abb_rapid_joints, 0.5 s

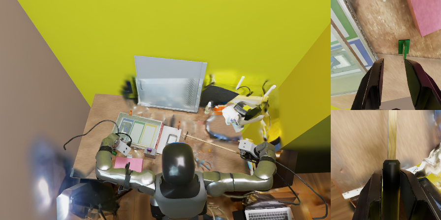R joints 29 -98 -7 19 37 -12 65, 160 -373 111, 10 23 -97, 90 -44 -1, 18. L joints -86 95 -100 12 11 -27 -51, 244 333 79, 9 13 -99, -83 55 0, 26. Camera -143 41 1156, 50 1 -87, -3 -100 -2
T_ROB_R: MoveAbsJ [28.7,-97.8,-6.6,19.4,37.3,-11.7,64.9], vmax, fine, tool0;
T_ROB_R: g_MoveTo 18.1;
T_ROB_L: MoveAbsJ [-85.6,95.0,-99.8,11.9,10.8,-27.3,-50.8], vmax, fine, tool0;
T_ROB_L: g_MoveTo 26.0;

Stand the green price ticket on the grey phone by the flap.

T_ROB_R: g_MoveTo 0.0;
T_ROB_L: MoveAbsJ [-75.5,94.1,-91.1,17.2,11.2,-28.1,-49.6], vmax, fine, tool0;
T_ROB_L: g_MoveTo 25.2;
